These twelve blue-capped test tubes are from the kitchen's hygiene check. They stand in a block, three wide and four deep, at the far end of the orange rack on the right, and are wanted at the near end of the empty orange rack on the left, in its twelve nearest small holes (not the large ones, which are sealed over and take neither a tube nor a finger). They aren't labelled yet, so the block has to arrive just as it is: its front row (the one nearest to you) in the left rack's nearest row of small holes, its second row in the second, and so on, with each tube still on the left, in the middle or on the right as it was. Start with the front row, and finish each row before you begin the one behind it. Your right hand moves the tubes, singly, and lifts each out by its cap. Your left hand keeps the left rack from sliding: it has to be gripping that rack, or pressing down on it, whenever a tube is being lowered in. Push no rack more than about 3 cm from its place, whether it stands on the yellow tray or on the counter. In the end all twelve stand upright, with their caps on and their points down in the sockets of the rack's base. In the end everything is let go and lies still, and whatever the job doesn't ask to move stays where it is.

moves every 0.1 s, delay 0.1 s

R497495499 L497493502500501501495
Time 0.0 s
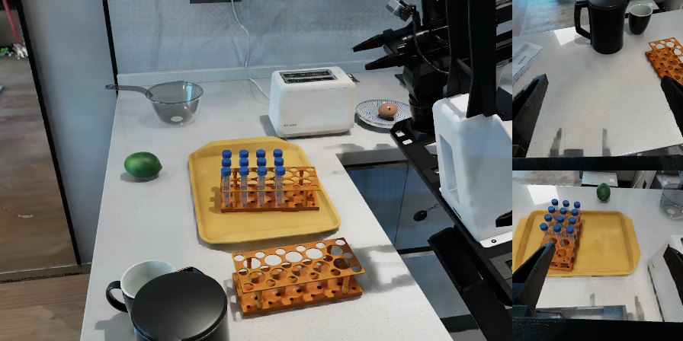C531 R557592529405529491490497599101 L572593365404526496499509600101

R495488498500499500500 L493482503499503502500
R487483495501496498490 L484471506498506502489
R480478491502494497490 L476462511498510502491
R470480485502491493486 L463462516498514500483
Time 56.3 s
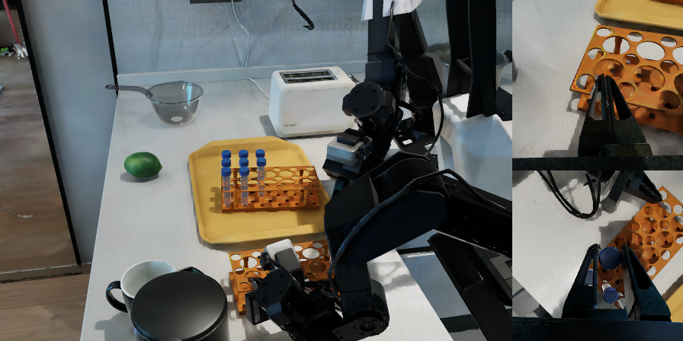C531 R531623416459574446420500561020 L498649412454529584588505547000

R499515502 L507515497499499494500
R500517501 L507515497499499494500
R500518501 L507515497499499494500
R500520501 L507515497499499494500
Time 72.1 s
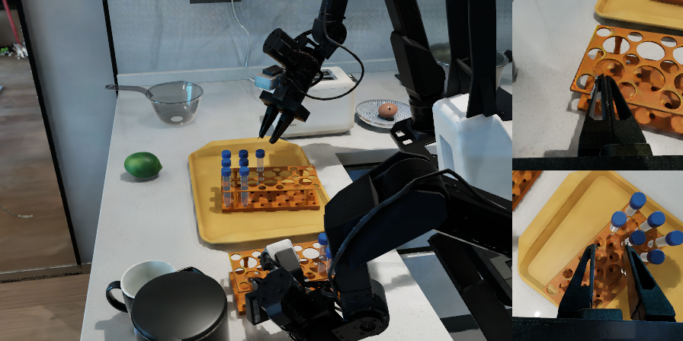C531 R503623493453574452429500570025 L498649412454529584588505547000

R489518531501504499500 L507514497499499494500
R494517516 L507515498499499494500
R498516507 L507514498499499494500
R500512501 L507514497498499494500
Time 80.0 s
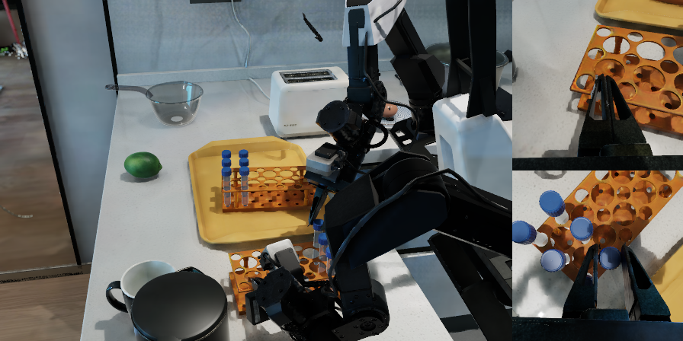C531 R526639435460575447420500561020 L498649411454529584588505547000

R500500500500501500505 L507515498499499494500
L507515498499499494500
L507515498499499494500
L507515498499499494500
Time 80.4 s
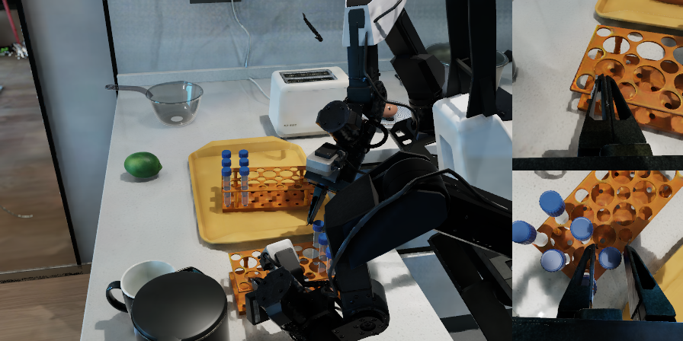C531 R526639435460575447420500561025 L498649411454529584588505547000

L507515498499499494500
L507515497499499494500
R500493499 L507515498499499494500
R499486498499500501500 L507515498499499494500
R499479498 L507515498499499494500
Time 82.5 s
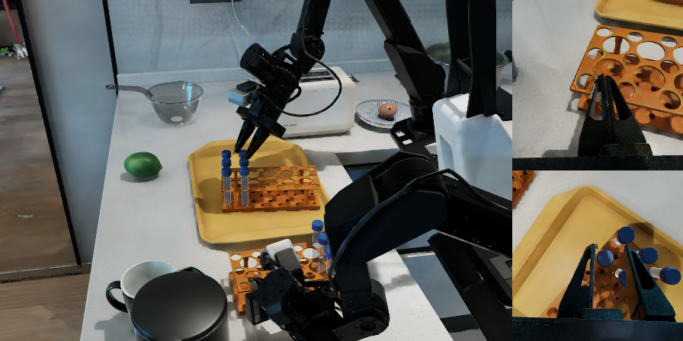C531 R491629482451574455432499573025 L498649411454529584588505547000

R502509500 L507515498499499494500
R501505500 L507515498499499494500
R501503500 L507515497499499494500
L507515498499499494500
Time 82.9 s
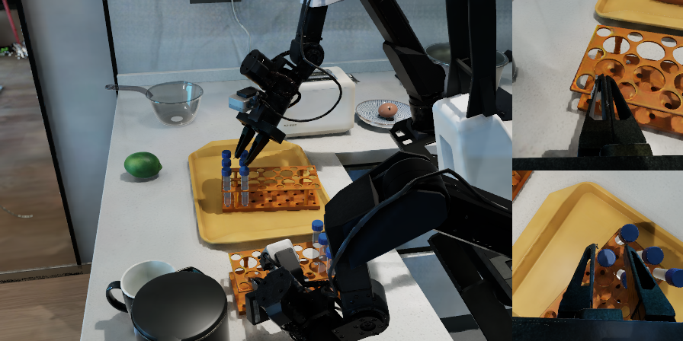C531 R492632482451574455432500573025 L498649411454529584588505547000

L507515498499499494500
L507515497499499494500
L507515497499499494500
L507515498499499494500
L507515498499499494500
L507516497499499494500
R500506500500500499500 L507516497499499494500
R500512500 L507515498498499494500
R500515501 L507515498498499494500
R500515500 L507515498499499494500
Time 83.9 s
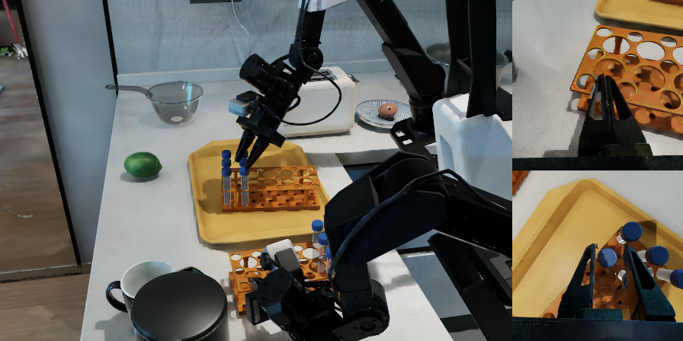C531 R492635482452575454432500573025 L498649411454529584588505547000

R500511500 L507515497499499494500
R501508500 L507515498499499494500
R501504500500500499486 L507515498499499494500
R500501500500500499486 L507515497499499494500
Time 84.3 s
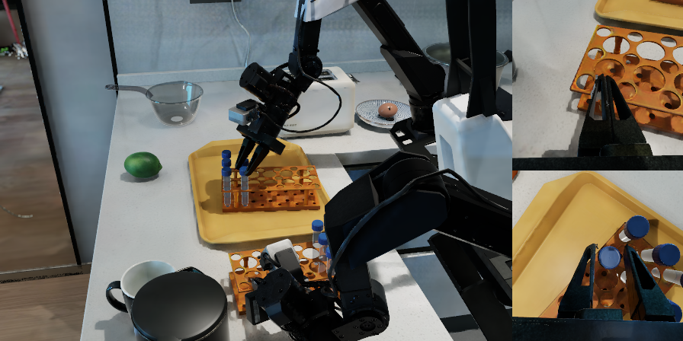C531 R492638482452575455432501573022 L498649411454529584588505547000

R499500500500500500491 L507515498499499494500
R500501501500500499491 L507515498499499494500
R500500500500500500491 L507515498499499494500
R499492499 L507515498499499494500
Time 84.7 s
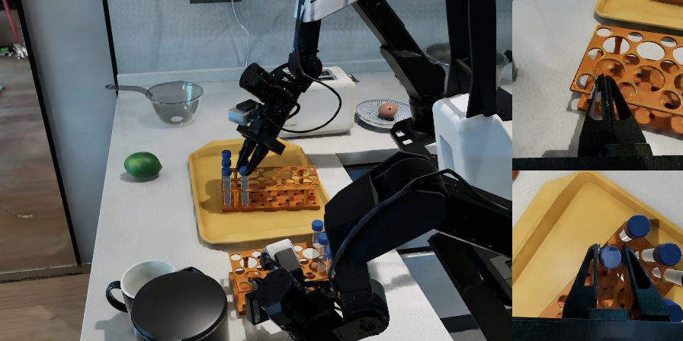C531 R492638482452575454432501573020 L498649411454529584588505547000

R497484498500500502490 L507515497498499494500
R497478498 L507515497498499494500
R497472498500501503490 L507515497499499494500
R497469499 L507515498499499494500
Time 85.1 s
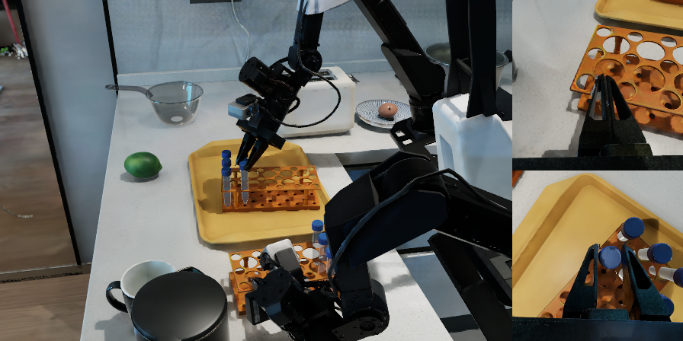C531 R492633483452575455432500573020 L498649411454530584588505547000

R497468498 L507515498499499494500
R500465491499499502490 L507515497499499494500
R505462484 L507515497499499494500
R513465469499498500490 L507515498499499494500
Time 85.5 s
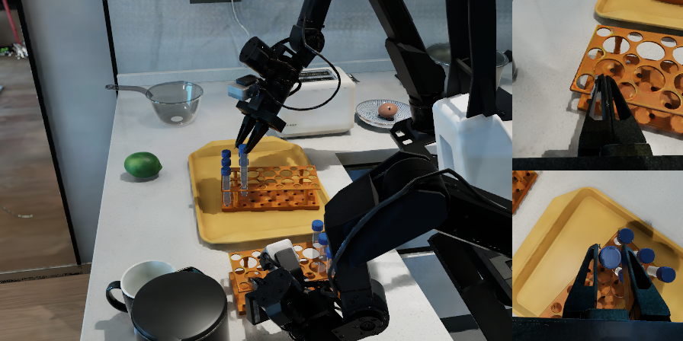C531 R492622481452575455432499573020 L498649411454530584588505547000

R519470458499497500490 L507515498499499494500
R522477448499495500490 L507515498499499494500
R522481445499495500490 L507515498499499494500
R522487444499495501490 L507515497499499494500
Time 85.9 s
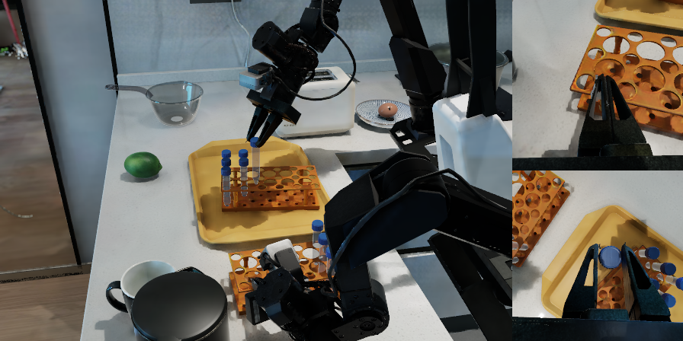C531 R500612464453576454429499571020 L498649411454530584588505547000

R523492444499495501490 L507515497499499494500
R525497444499495500490 L507515498499499494500
R524498443499495500490 L507515498499499494500
R524501443499495500490 L507515498499499495500
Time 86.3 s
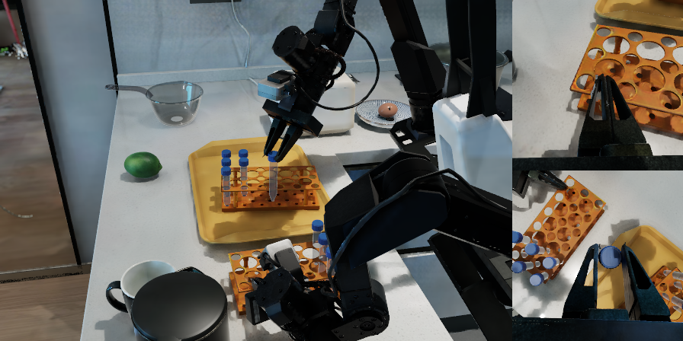C531 R507611446455575452426499567020 L498649411454530584588505547000

R524503444499495500490 L507515497498499495500
R524506446499495500490 L507515497498499494500
R523508447499496500490 L507515497499498494500
R518512457499497500490 L507515497499498494500
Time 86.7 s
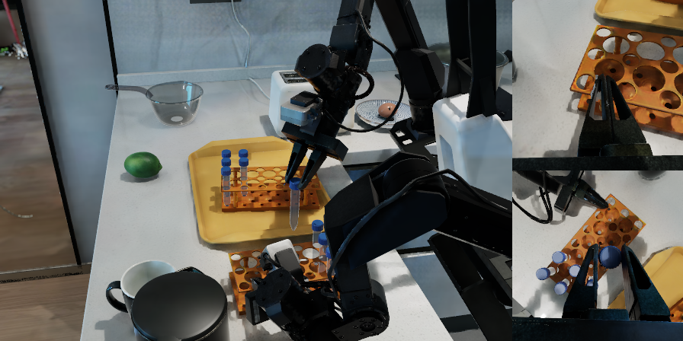C531 R517613424458575449422499563020 L498649412454529584588505547000

R515516466 L507515498498499494500
R508517482 L507515497498499494500
R503518492 L507515497499499493500
R501514498 L507515498499499494500
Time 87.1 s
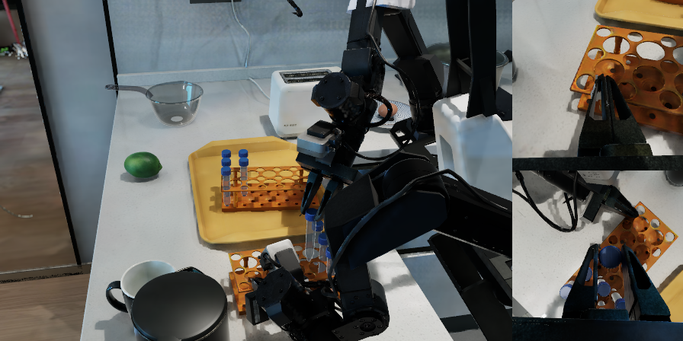C531 R521620415460575448421500561020 L498649411454529584588505547000

R500511500 L507515498499499494500
R500506500 L507515497498499494500
R501505499 L507515498498499494500
R500502499 L507515498499498494500
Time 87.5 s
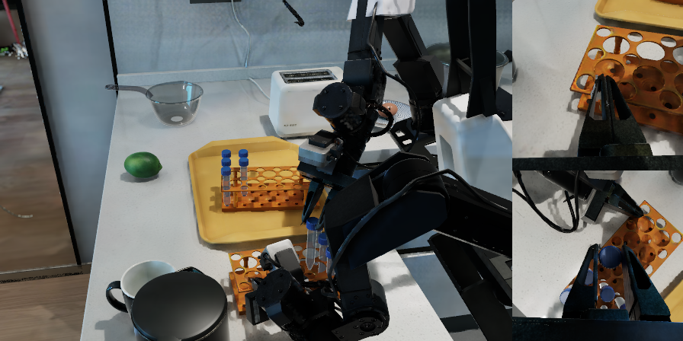C531 R521623415459575447421500561020 L498649411454529584588505547000

L507515497499498494500
L507515497498499494500
L507515498498499494500
L507515498499499493500
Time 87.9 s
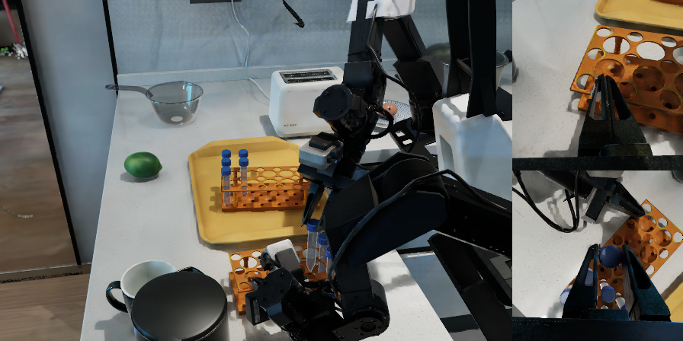C531 R521623415459575447421500561020 L498649411454529584588505547000

L507515497499499494500
L507515498499499494500
L507515498499499494500
R501502500 L507515498499499494500
R502504500500499500490 L507515498498499494500
R502509500 L507515497498499494500
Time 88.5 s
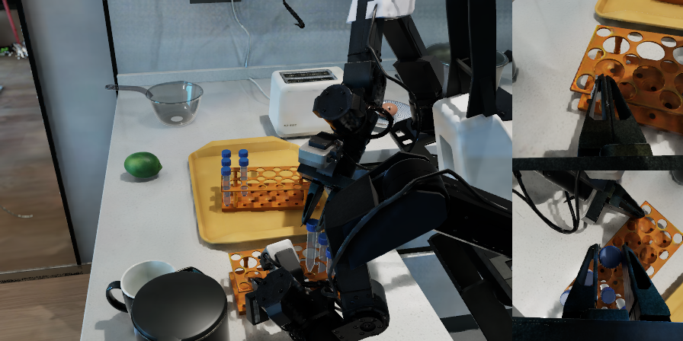C531 R521623414459574446421500561020 L498649411454529584588505547000

R501513501 L507515497499499494500
R501517501 L507515498499499494500
R501519501 L507514498499499494500
R502521501 L507515497499499494500
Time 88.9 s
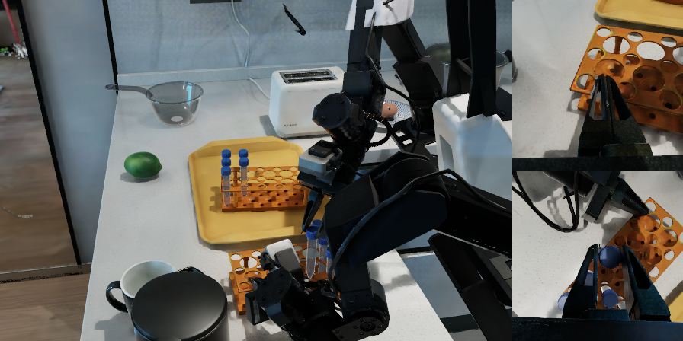C531 R521628414459574446421501561020 L498649411454529584588505547000

R502523501 L507515497499499494500
R501521501 L507515498499499494500
R500520501 L507515498499499494500
R500515501 L507515497499499494500
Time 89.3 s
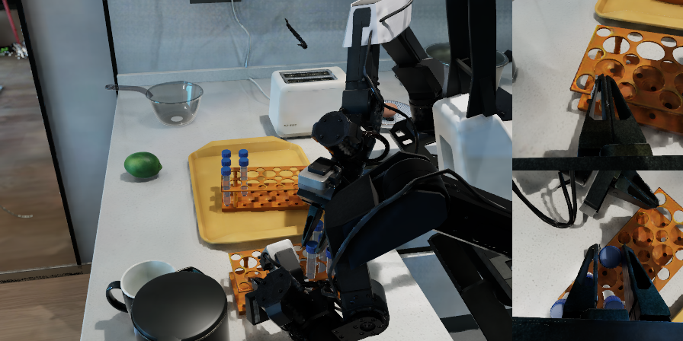C531 R521636414460574446421501561020 L498649411454529584588505547000

R501513501 L507515498499499494500
R501507500 L507515498499499494500
R501503500 L507515497498499494500
L507515497498499494500
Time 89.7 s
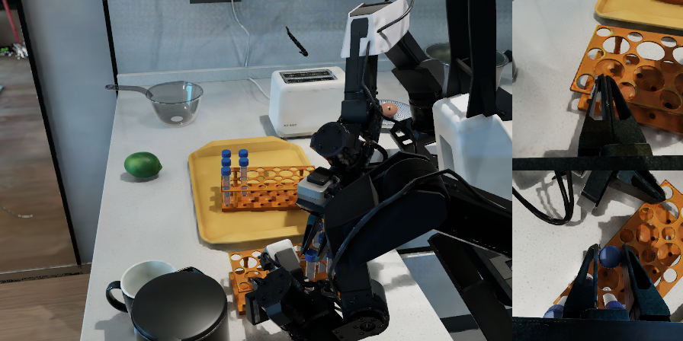C531 R521639414460574447421501561020 L498649411454529584588505547000

L507515498499499494500
L507515498499498494500
L507515498499499494500
L507515497498499494500
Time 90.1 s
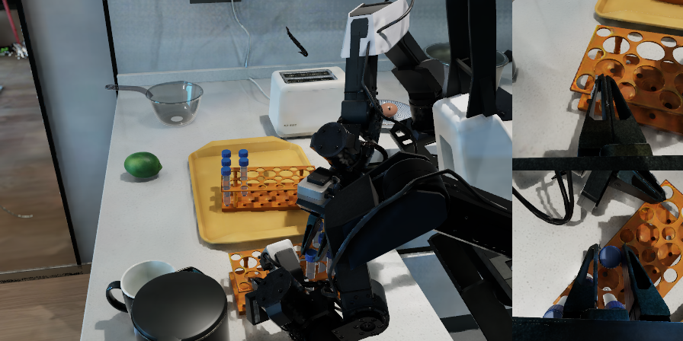C531 R521639414460574447420500561020 L498649411454529584588505547000

L507515498499499494500
R500500500500500500514 L507515497499499494500
R500500500500500500505 L507514498499499494500
L507515498499499494500
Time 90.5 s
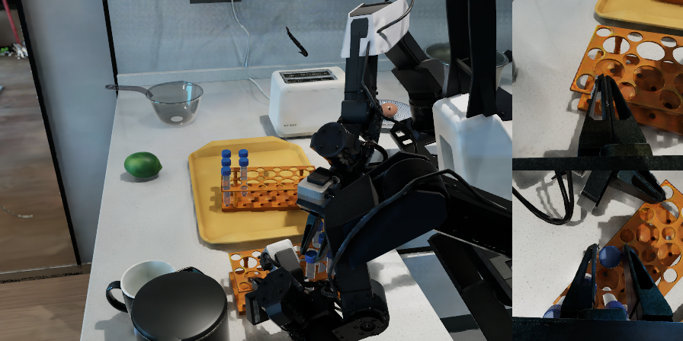C531 R521639414460574447420500561025 L498649411454529584588505547000

L507514498499499494500
L507514497498499494500
L507514498498499494500
L507514498499499494500
